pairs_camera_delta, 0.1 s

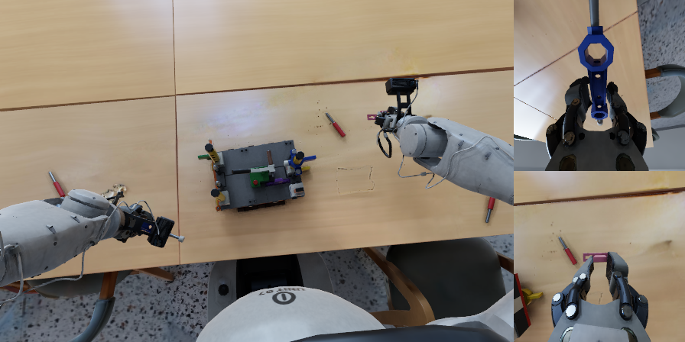R 395 -175 832, -1 -45 89, 100 -1 0, 23. L -322 148 743, 7 23 97, -34 92 -20, 28. Camera 909, 0 -21 -98

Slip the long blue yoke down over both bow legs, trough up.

R: position x=-28 y=-2 z=-7 rotation rx=+0.0 ry=-1.2 rz=-5.7 grip=-23 | L: position x=+20 y=-17 z=-11 rotation rx=+0.4 ry=+1.1 rz=+5.7 grip=-28
